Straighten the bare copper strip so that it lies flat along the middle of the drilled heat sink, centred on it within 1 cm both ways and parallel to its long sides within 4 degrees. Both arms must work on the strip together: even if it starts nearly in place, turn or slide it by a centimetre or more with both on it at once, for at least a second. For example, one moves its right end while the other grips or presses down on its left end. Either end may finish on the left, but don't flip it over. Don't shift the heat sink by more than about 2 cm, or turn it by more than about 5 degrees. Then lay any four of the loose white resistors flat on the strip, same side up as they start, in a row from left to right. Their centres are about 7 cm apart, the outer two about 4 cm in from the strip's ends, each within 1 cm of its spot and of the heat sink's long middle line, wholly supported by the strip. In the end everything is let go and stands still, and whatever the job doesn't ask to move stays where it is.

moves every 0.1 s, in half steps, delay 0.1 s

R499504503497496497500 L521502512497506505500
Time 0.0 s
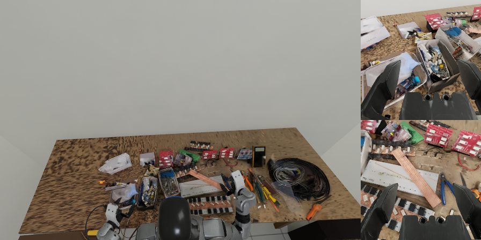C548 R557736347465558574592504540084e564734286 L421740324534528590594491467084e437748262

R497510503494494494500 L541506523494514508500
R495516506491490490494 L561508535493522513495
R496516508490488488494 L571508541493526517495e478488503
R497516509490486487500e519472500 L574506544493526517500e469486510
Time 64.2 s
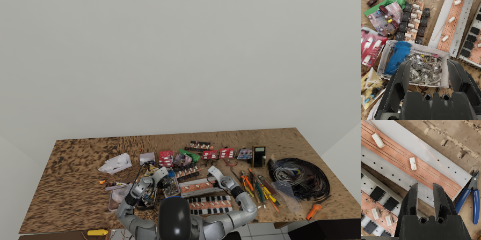C548 R551769355476592531579500561022e569710303 L475747353564567537551498414054e423728306

R576498487487546493500
R575496485488546495500
R576496482488546495500
R578496480486546496500
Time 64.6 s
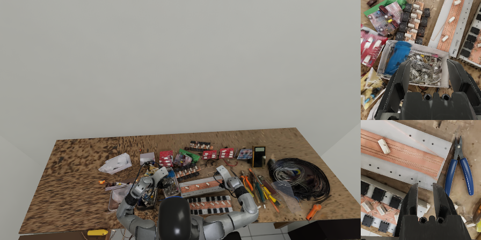C548 R563769352488595529592500538022e570710302 L475747353564567537551498414054e423728306

R577498478484546497500e499506498
R574500477484544497500e499508503
R552498486491530497500
R548502485492526496500
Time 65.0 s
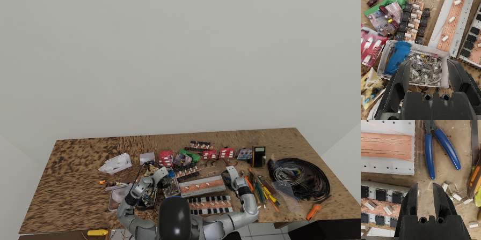C548 R574770349495597523599501517022e570710302 L475747353564567537551498414054e423728306

R539506490496520499500
R539506490496520499500
R535508491495516497500
R529506493495514497500
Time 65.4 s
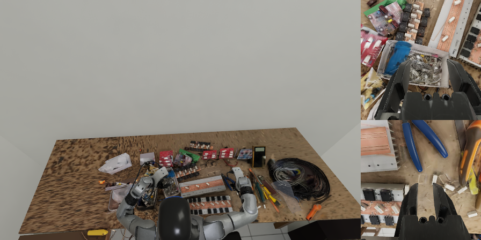C548 R580771347498598520600501505022e569711303 L475747353564567537551498414054e423728306

R519504494495508497500
R517504495497508499500
R515506493497506499500
R517506495497508499500
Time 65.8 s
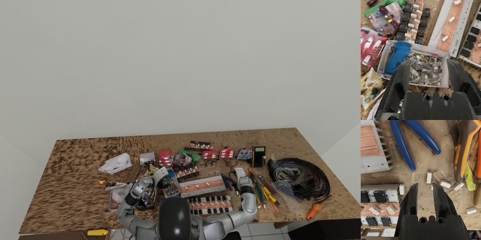C548 R582772346499598519600501501022e569711304 L475747353564567537551498414054e423728306

R517506495497506499500
R515504495497506499500
R515504495497506499500
R510502497
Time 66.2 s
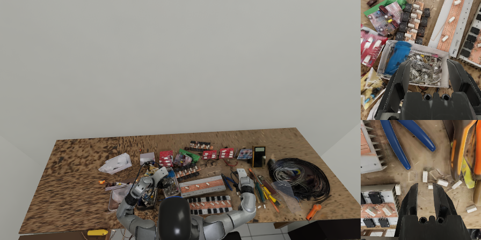C548 R584773345499599517600501497022e569712304 L475747353564567537551498414054e423728306

R508502498
R506500498
R506498498
R504498499
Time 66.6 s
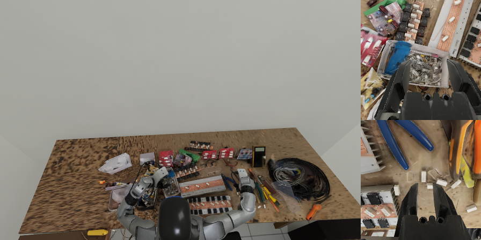C548 R584774345499599517600501496022e568712305 L475747353564567537551498414054e423728306

R504500499
R504498501
R504498501
hold
hold
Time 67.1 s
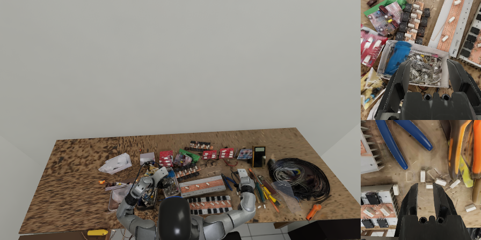C548 R584774345500599517600501497022e568712305 L475747353564567537551498414054e423728306

hold
R499514498499498498500
R499528498499496498500
R499526498
R499526496500496500500
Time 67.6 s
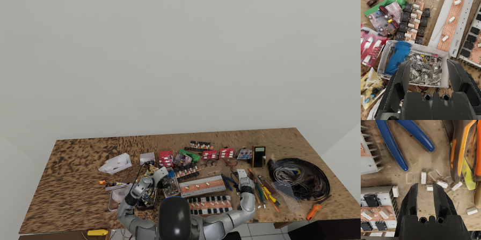C548 R584777346500598517600500498022e568714305 L475747353564567537551498414054e423728306

R501526496
R499528496
R499524496
R501520496
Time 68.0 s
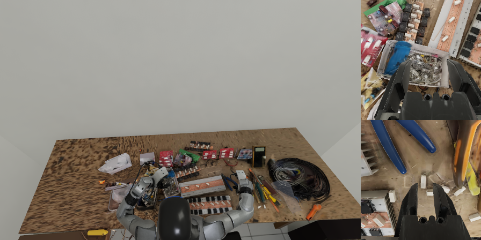C548 R584780346500598518600500499022e567715305 L475747353564567537551498414054e423728306

R498516494
R498516494
R499516496
R499518498
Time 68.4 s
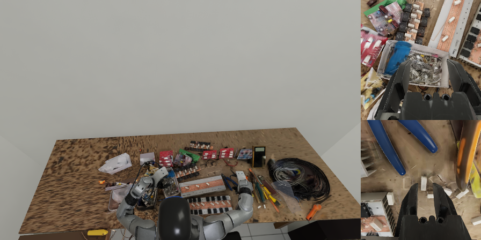C548 R584783345500598518600500499022e567717306 L475747353564567537551498414054e423728306

R501514496
R497508499498498501493
R497504499500498500493
R497504499498498501487
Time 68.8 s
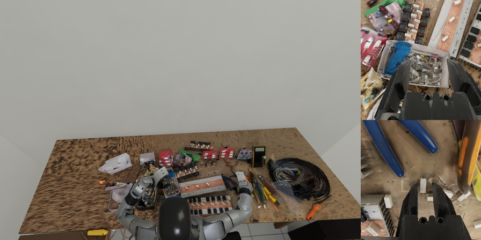C548 R585784345500599517600500500016e566717306 L475747353564567537551498414054e423728306

R497502499500500500489
R499502498498500501492
R496502499499500503494
R497502499498500501495
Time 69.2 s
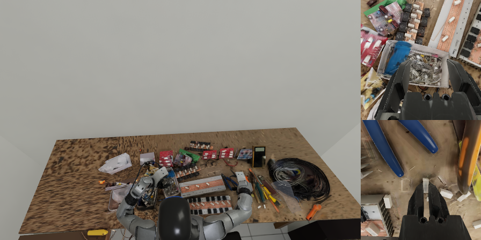C548 R584784345500599517600500500007e566717306 L475747353564567537551498414054e423728306

R497502499500500500495
hold
hold
hold
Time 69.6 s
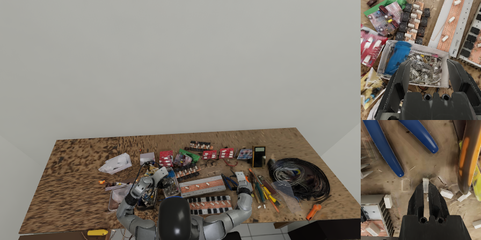C548 R584784345500599517600500500007e567717306 L475747353564567537551498414054e423728306

hold
R497480499500496500493
R496456499500492500493
R485426507501484502493
R478410515501478502493
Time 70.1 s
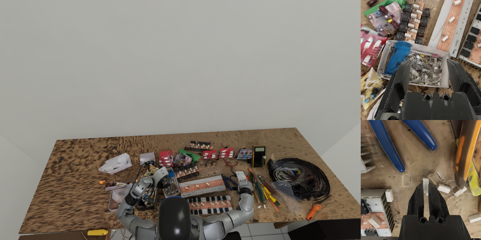C548 R584775345499599517600500505007e568713305 L475747353564567537551498414054e423728306

R462432525501468502493
R451464526500460500493
R448490529499456498493
R447494533501456497493
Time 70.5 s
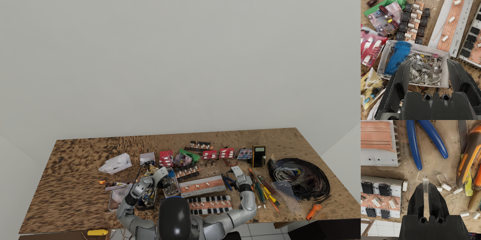C548 R576769349494599515597502524007e568709306 L475747353564567537551498414054e423728306

R450496534503456497493
R453496531503456497493
R453496529503454497493
R453496529503454497493
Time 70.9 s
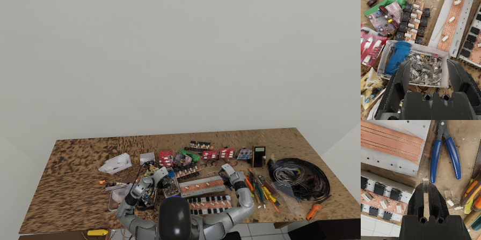C548 R567770353490599514587502548007e566709309 L475747353564567537551498414054e423728306

R453496529503454497493
R453494531503454497493
R456496528503456497493
R463498524504458499493
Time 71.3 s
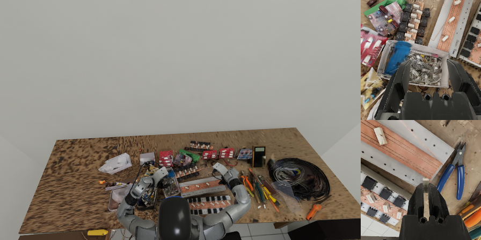C548 R558770357487599510571502570007e564710312 L475747353564567537551498414054e423728306

R476496518504470499493
R484500517504482499493
R488506516504490499493
R488508516504492499493
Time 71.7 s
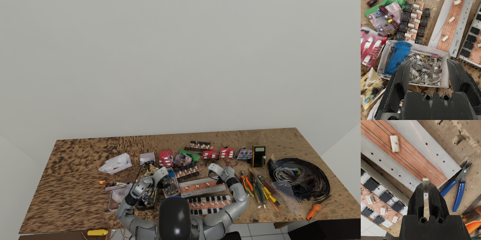C548 R554772358485599508561503579007e562711315 L475747353564567537551498414054e423728306

R492504515506494498493
R496502514506494498493
R498502513506496498493
R499506511
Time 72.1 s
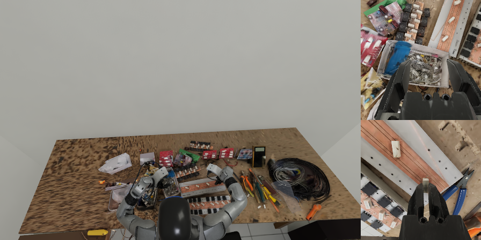C548 R553773359485598508559502580007e561712315 L475747353564567537551498414054e423728306

R500508508
R500506508
R500500508
R500496508
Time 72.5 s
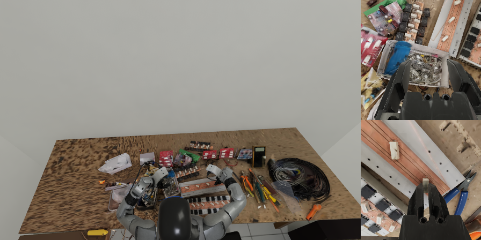C548 R553775359485599509560502580007e561713315 L475747353564567537551498414054e423728306

R500494508
R502494508
R500494508
R500494508
R500496506
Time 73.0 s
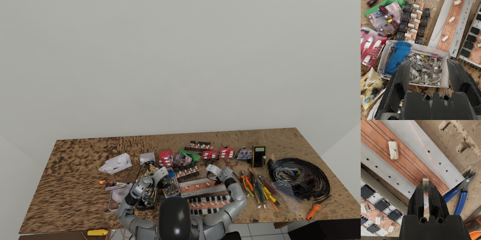C548 R553775359486599509559501581007e561713315 L475747353564567537551498414054e423728306

R500496506
R499496504
R499498503
hold
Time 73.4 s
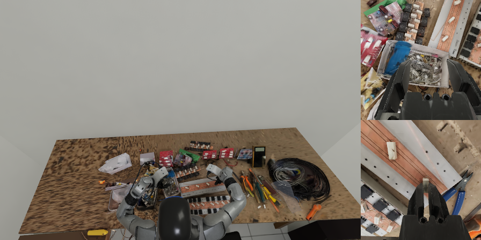C548 R553775360486599510559500581007e561713316 L475747353564567537551498414054e423728306

hold
R499502498
R499504496
R499506496
R498510494
R500512494
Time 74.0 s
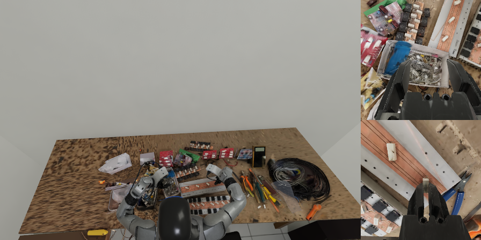C548 R553775360486598511559499581007e561713315 L475747353564567537551498414054e423728306

R500512494
R498508494498500501516
R499506496498500501516
R499506496498500501512
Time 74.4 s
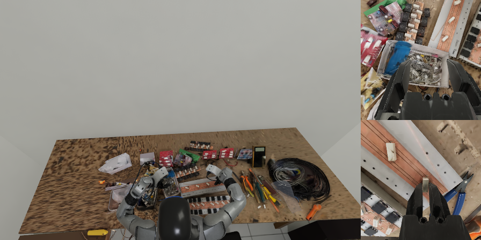C548 R553776360486598511559500581021e561713315 L475747353564567537551498414054e423728306

R499504496
R501504496
R501504496
R501504496
R499484498502500506500
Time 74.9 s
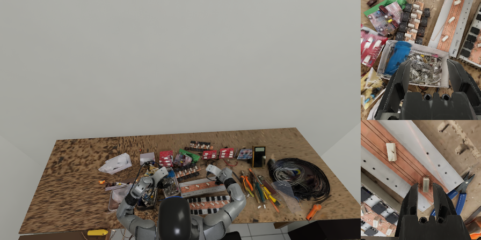C548 R553776360486598510559500581021e561713315 L475747353564567537551498414054e423728306

R499466498505500511500
R499442498513500521500
R497430497520500529500
R496432495523498535500
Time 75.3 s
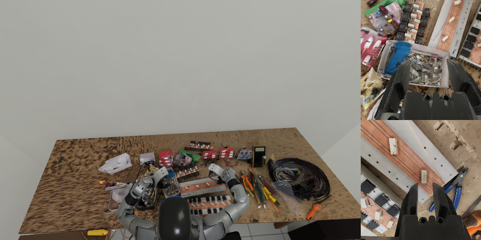C548 R556769359479596516560500580021e565710311 L475747353564567537551498414054e423728306

R495438497526498536500
R492442500526496538500
R498440501526498536500
R499448503522498529500
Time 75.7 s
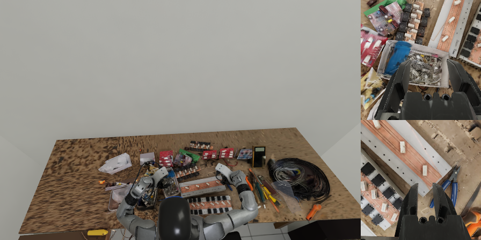C548 R556760357461588528559501580021e570706303 L475747353564567537551498414054e423728306

R497458505517500522500
R497472505512500513500
R499482504507500508500
R499490504
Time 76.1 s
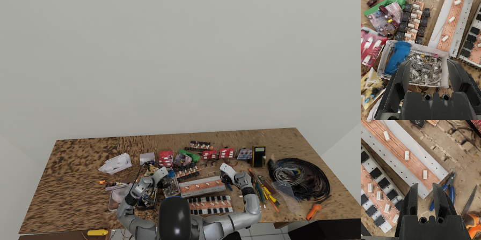C548 R556756357453582533559501581021e571704299 L475747353564567537551498414054e423728306

R501492504
R499494503
R499494503
R499496503
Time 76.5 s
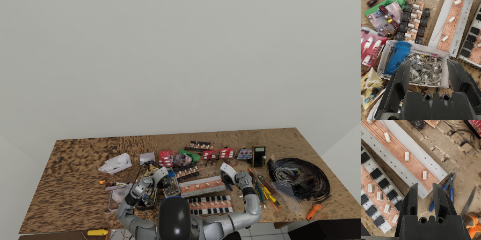C548 R556755357452581534559501581021e571704299 L475747353564567537551498414054e423728306

hold
hold
hold
hold
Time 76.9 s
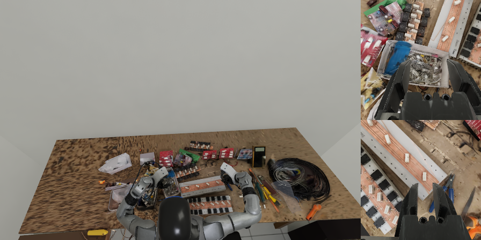C548 R556755357452581534559501581021e571704299 L475747353564567537551498414054e423728306

hold
hold
hold
hold
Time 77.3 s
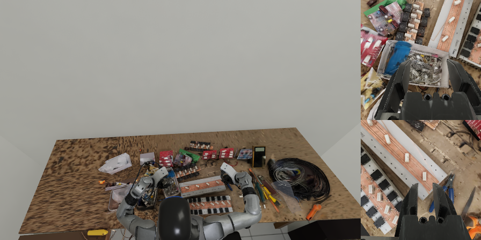C548 R556755357452581534559501581021e571704299 L475747353564567537551498414054e423728306

hold
hold
hold
hold
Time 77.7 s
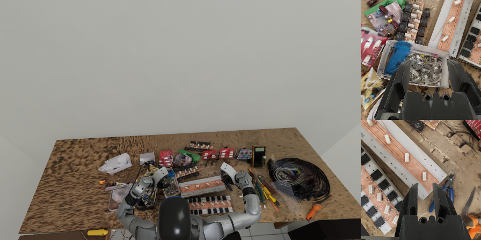C548 R556755357452581534559501581021e571704299 L475747353564567537551498414054e423728306

hold
hold
hold
hold
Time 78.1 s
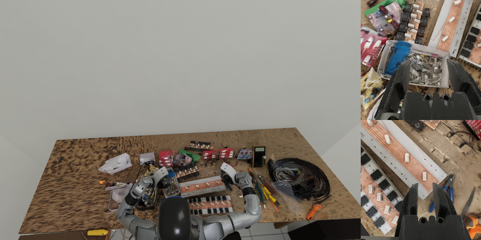C548 R556755357452581534559501581021e571704299 L475747353564567537551498414054e423728306

done
